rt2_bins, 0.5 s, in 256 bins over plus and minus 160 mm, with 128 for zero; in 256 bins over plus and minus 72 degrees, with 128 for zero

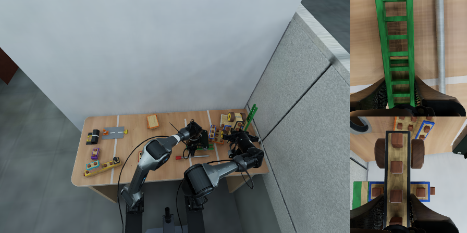R 262 -359 231, 83 0 -55, 6 99 10, 31. L 277 -155 22, 1 1 -100, -100 6 -1, 31. Camera -173 -37 1026, 56 -3 -83, -4 -100 0

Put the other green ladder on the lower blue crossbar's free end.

0 132 135 125 130 128 130 255 157 155 205 77 129 153 255
